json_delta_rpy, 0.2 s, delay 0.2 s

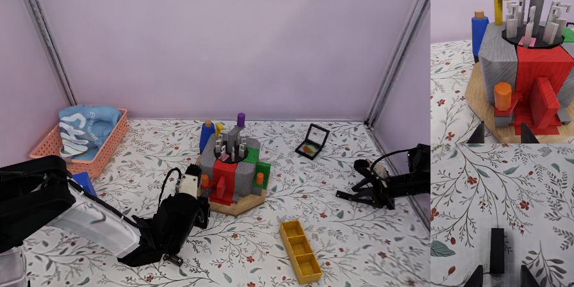R 370 -386 26, 31 70 -65, 92 -38 3, 35. L 308 64 99, 92 -27 -27, -28 -96 0, 36. Camera -171 12 679, 76 2 -65, 2 -100 0

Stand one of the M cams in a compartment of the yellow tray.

{"right": {"position": {"x": 0.4, "y": -0.7, "z": 0.6}, "rotation": {"roll": -0.1, "pitch": 0.0, "yaw": -0.1}, "grip": 0.38}}
